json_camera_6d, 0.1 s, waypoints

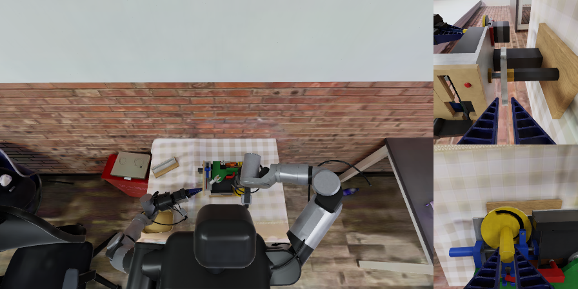R 123 207 1098, -1 44 90, -100 0 0, 18. L -86 245 1187, 96 -25 12, 0 44 90, 18. Camera 1296, 0 -45 -89
{"right": {"position": [0.123, 0.207, 1.098], "rotation": [-0.001, 0.899, -0.438, -1.000, -0.003, -0.004], "gripper": 0.018}, "left": {"position": [-0.086, 0.245, 1.187], "rotation": [0.274, 0.862, -0.426, 0.000, 0.443, 0.897], "gripper": 0.018}}

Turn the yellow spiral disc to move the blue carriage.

{"right": {"position": [0.123, 0.207, 1.098], "rotation": [-0.007, 0.894, -0.447, -1.000, -0.005, 0.007], "gripper": 0.012}, "left": {"position": [-0.086, 0.246, 1.188], "rotation": [0.261, 0.866, -0.426, -0.004, 0.442, 0.897], "gripper": 0.017}}
